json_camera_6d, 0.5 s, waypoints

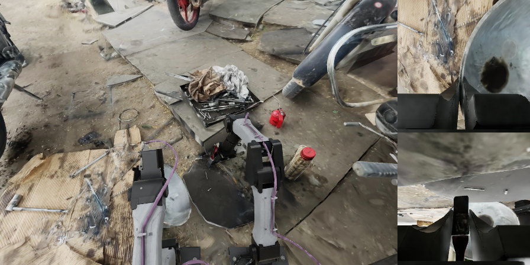R 67 136 838, -35 73 59, 40 69 -61, 24. L -218 201 616, -56 12 82, 82 14 55, 4. Camera 763, 1 -64 -77
{"right": {"position": [0.067, 0.136, 0.838], "rotation": [0.847, -0.029, 0.530, 0.403, 0.686, -0.606], "gripper": 0.024}, "left": {"position": [-0.218, 0.201, 0.616], "rotation": [0.050, -0.982, 0.183, 0.824, 0.144, 0.549], "gripper": 0.004}}

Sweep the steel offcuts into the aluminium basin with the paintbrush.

{"right": {"position": [0.070, 0.117, 0.855], "rotation": [0.712, -0.205, 0.671, 0.623, 0.625, -0.470], "gripper": 0.000}, "left": {"position": [-0.218, 0.201, 0.616], "rotation": [0.050, -0.982, 0.183, 0.825, 0.144, 0.547], "gripper": 0.000}}
